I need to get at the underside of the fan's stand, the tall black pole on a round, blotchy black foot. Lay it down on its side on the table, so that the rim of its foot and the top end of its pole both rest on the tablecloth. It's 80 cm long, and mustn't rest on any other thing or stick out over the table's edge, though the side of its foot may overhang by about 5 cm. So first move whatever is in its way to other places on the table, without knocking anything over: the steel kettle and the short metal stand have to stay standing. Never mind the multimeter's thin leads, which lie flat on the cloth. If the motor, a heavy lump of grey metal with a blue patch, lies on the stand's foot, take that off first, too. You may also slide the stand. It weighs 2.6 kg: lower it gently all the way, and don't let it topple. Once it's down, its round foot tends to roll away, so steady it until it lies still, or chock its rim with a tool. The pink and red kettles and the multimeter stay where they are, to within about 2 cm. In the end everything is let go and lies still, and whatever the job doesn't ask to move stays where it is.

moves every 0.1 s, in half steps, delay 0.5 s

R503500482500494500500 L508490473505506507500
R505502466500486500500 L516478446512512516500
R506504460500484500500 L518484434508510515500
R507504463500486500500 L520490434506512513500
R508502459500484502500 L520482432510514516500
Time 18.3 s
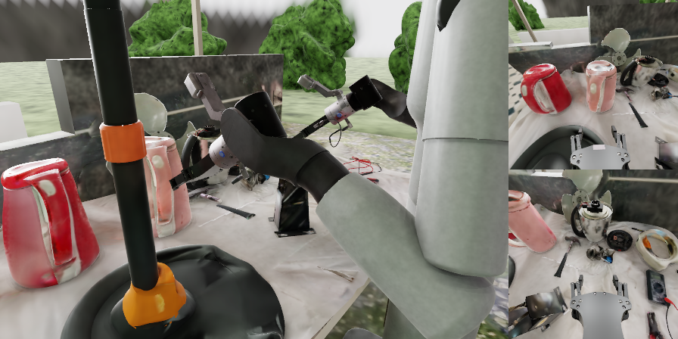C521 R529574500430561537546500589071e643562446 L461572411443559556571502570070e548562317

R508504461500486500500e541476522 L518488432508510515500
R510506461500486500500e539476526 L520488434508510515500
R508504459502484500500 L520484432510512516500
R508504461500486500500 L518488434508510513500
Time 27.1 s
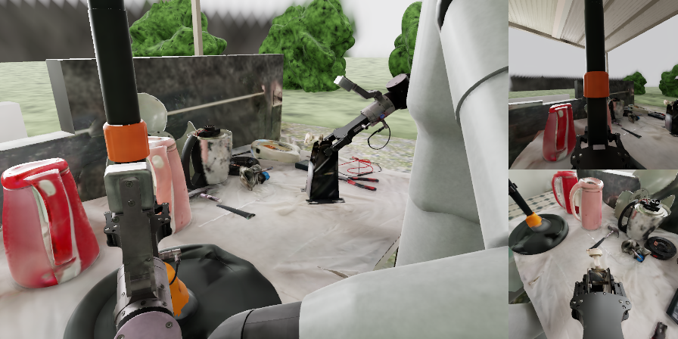C521 R549573474420559493492501600053e680530460 L450562364466483592594500534044e541537284

R561508553500510498490 L523500511500490500490
R541508536498506498490 L517500509
R542508532498508498490 L521500511500494500490
R553504538500510498490 L524500514500488500490
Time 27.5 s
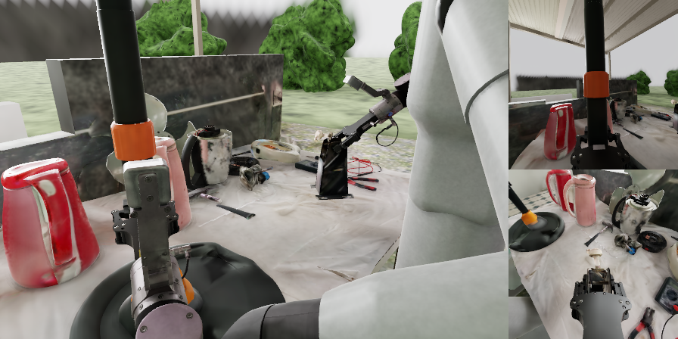C521 R558573482420560495495502600053e684525455 L452562365462483591592500538044e544536283

R565508550499512496490 L532500517502488500490
R544506533498508498490 L523500511502494498490
R544504531500510500490 L523500511502492498490
R556504532498512500490 L526500514500486500490
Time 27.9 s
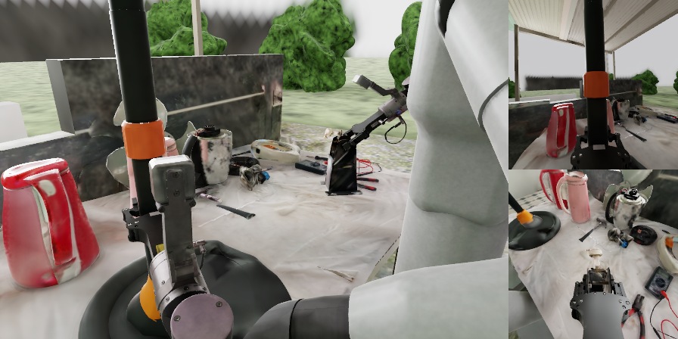C521 R567574490420560498499502600053e687523450 L455562367456483588590500544044e549536282

R568508544498516498490 L534500519500486500490
R544506529500510498490 L524500514502494498490
R547504525500512498490 L524500514502494498490
R560502529500516500490 L528500514500488500490
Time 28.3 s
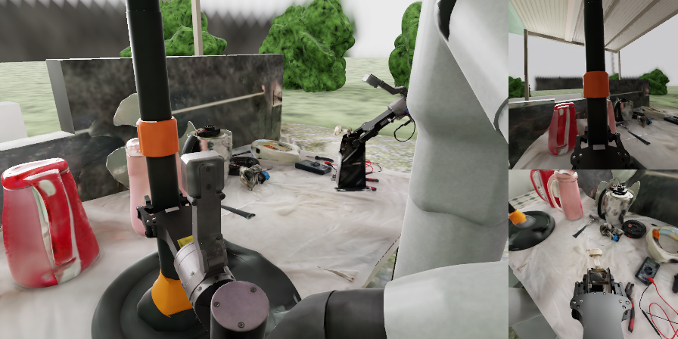C521 R576574497421561502504502600053e690521444 L459562369450483585586500551044e555536281

R573506539498520500490 L536500519502486498490
R547504525498514500490 L524500514502492498490
R547504521500514500490 L522500513502492498490
R561502525500518500490 L526500514500488500490
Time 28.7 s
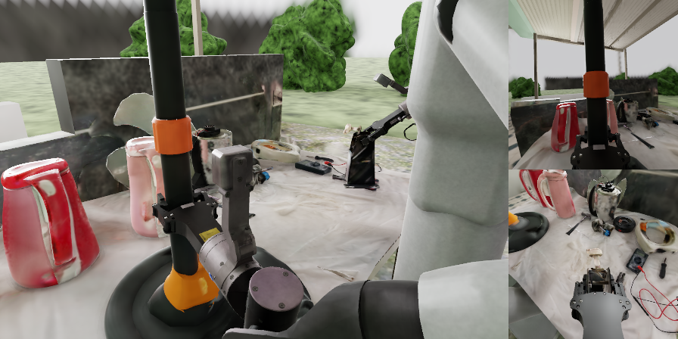C521 R586574503421561509512501599053e691520438 L464562372443483580581500558044e562537282

R576504531500524500490 L534500519502488498490
R550502519500516500490 L524500514502494498490
R550504517498516500490 L522500513502492498490
R564502521500520502490 L526500516500488500490
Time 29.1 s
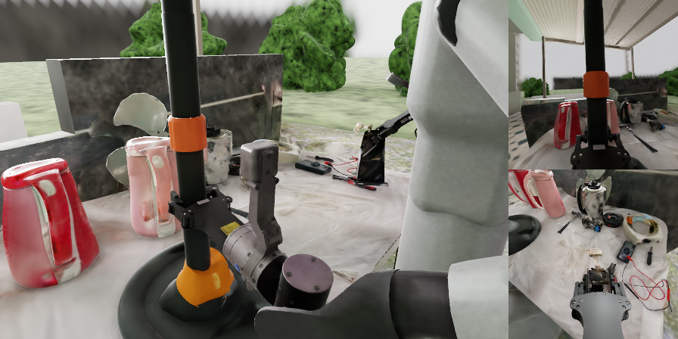C521 R597574508422560517522501598053e692519431 L468562375436483575576500565044e569539284

R577504527500524500490 L532500519502488498490
R550504515500516500490 L522500513502492498490
R550502517500518502490e490512472 L520500513502492498490e535506525
R564502521500522502490e487514466 L524500516500488498490
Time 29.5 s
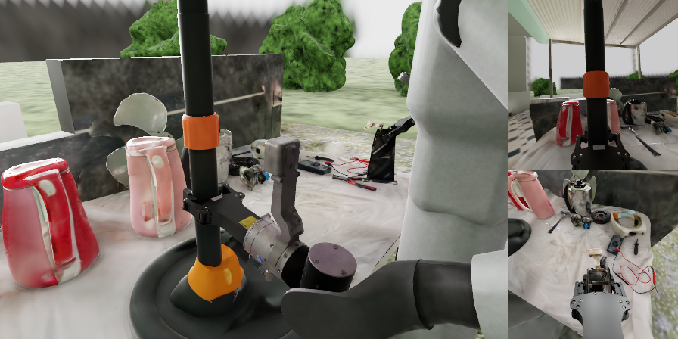C521 R608574513425560527533500594053e691519424 L473562377430483570571500571043e576540287

R579502528500526500490 L530500518502486498490
R550502517500516500490 L523500511502492498490
R550508515500516502490 L519500511502494498490
R558514519500520502490 L519500511502492500490
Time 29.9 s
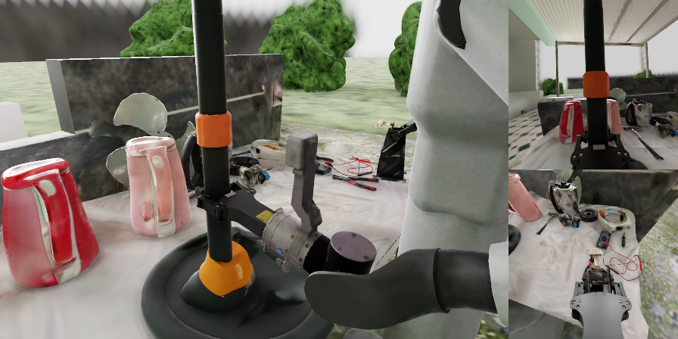C521 R619574517428559536545500589053e691519418 L477562380425483564565500576043e584541292

R562516521500520500490 L520500513502492500490
R539510512500512502490 L515500508e502498498
R519518507500506502490 L511500506502498498490e494496489
R510528503 L511500508500498500490
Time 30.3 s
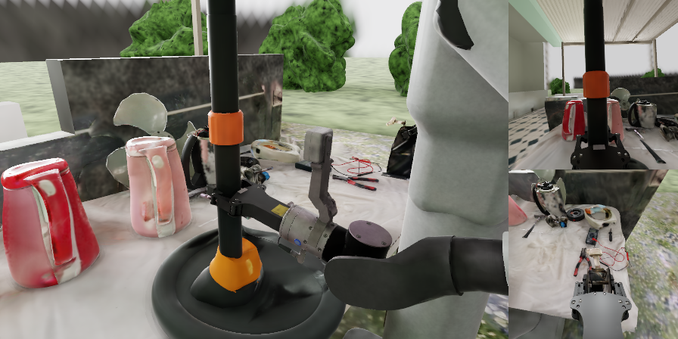C521 R630574521433558546556499583053e689520413 L481562382420483558559500581043e591542298

R506532501 L511500508
R504524501 L509500507500498500490
R504520501 L507500505
R502518500 L506500503e483498481
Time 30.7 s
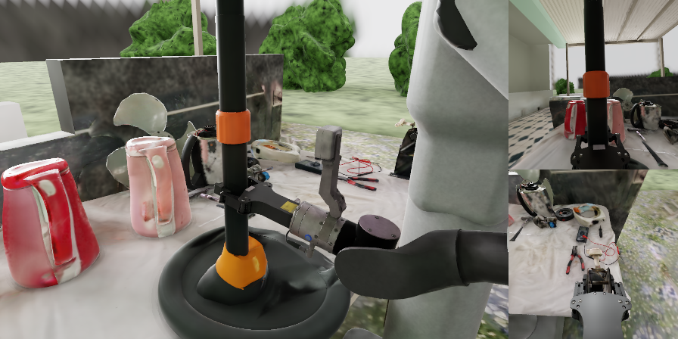C521 R639576523437557553564499577053e687522411 L484562384417483553554500584043e594542301

R504518501 L504500503e479498477
R502514500 L504500503
R502514500
R502514500
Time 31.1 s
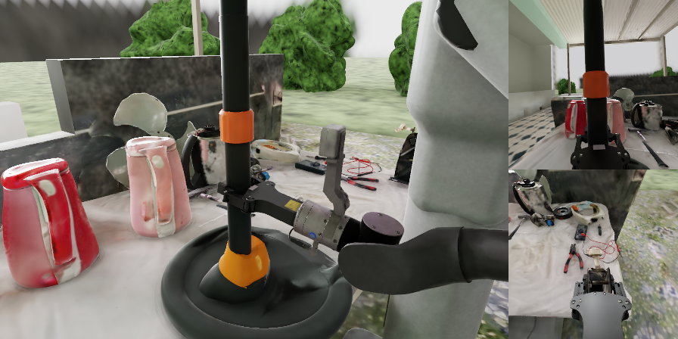C521 R639581524438557553565500576053e687524411 L485562385416483552553500585043e594542301

R504510501500502500518
R504506501500502500518
R504506499498502500515
R505508497
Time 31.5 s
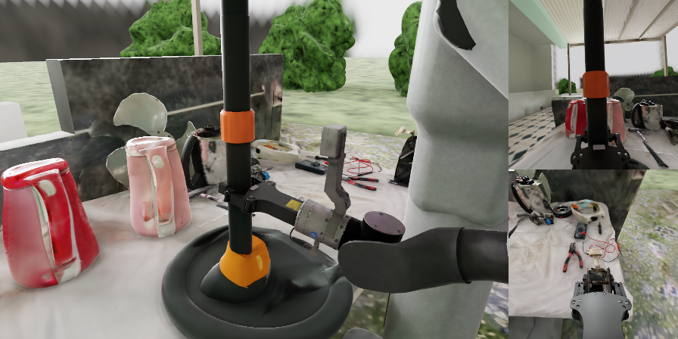C521 R639584524438557553565500576053e686525412 L485562385416483552552500585043e592542299

R507510497
R505508497
R505506497
R502504498
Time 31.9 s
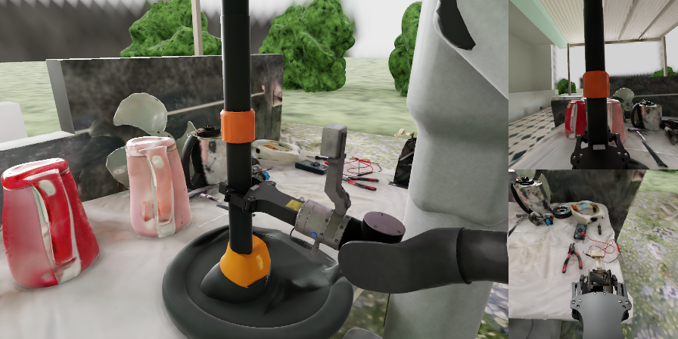C521 R639584524437556554565499576068e686525412 L486562385416483552553500585043e592542299

R502504498
hold
hold
hold
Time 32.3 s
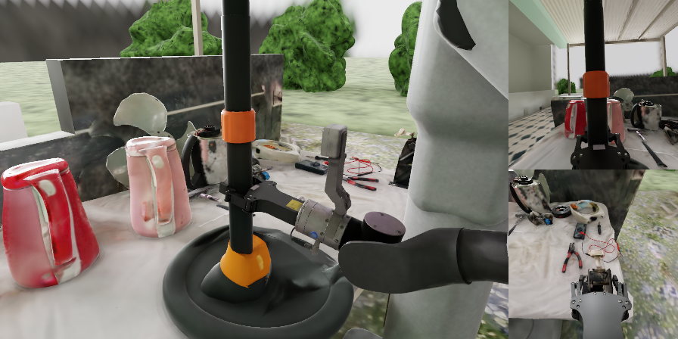C521 R639585524438557554565499576069e686525412 L486562385416483552553500585043e592542298

hold
R518480485 L500500500500500500524
R535460471 L500500500500500500524
R529466480 L498500500500500498521
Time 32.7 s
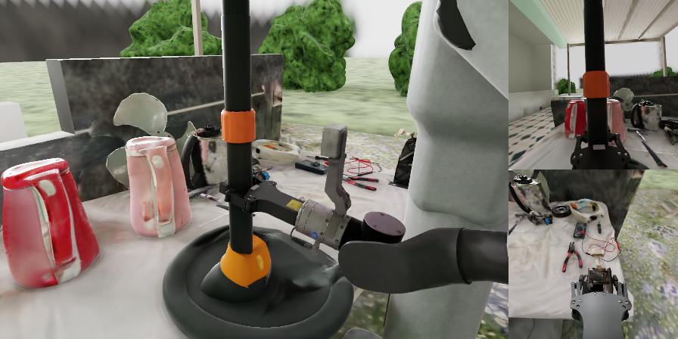C521 R640585524438557554565500576069e686525411 L486562385416483552553500585043e592542298

R524466475500498500500 L508506485500498498507
R526456461 L524508477
R524466471502498498500 L519510483
R486482470502490502500e491502480 L517508482
R453486459501480506500e488510484 L521504481
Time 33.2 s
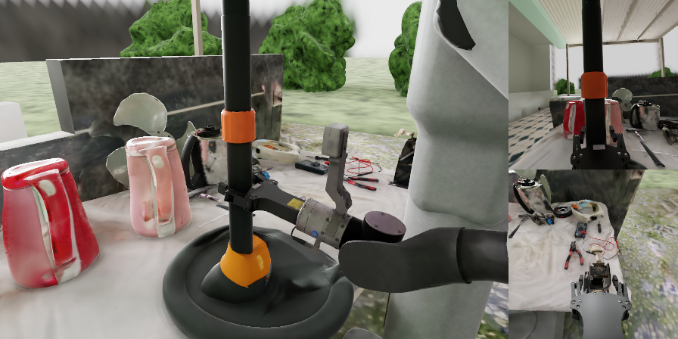C521 R644581520438557554566500575069e686522408 L486561386417482553554500584063e592541298

R446486456503480508500 L523506479500500500500e503476480
R444492455501480508500 L517494478502506500500e489472466
R442496455499478508500 L515484480502512500500
R440496455499478508500 L511476479502512500500
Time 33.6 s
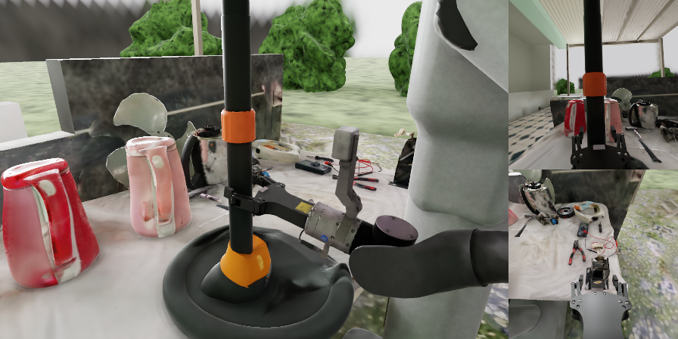C521 R647575514436557552563501577069e686517402 L490562383417482553554500584067e594538296

R462498472499486506500 L506488487500506500500
R462496472501486506500 L501484490500508500500
R449496462501482506500 L500474488504512501500
R438496455499478508500 L502468486504514503500
